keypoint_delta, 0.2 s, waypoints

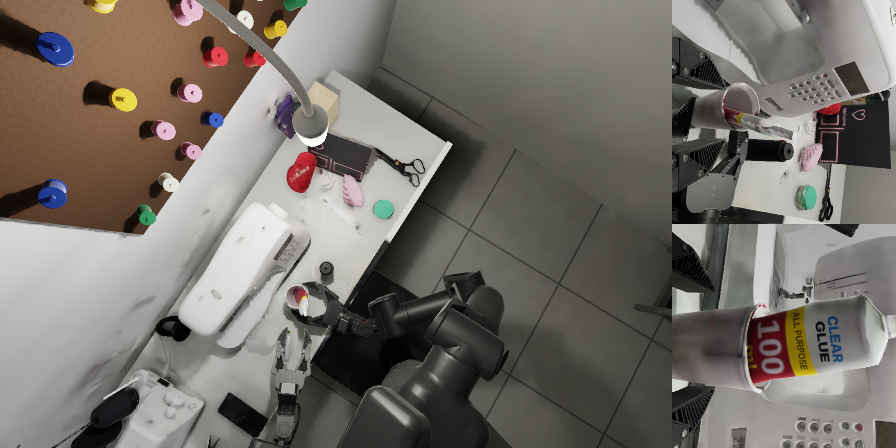R -128 1094 -116, -92 12 38, 38 0 92, 86. L -117 974 -209, 5 51 86, 99 8 -10, 50. Camera 1154, 0 99 11, 100 0 0

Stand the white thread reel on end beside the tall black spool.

R510497497498500495502500503 L500500500505501499496500500
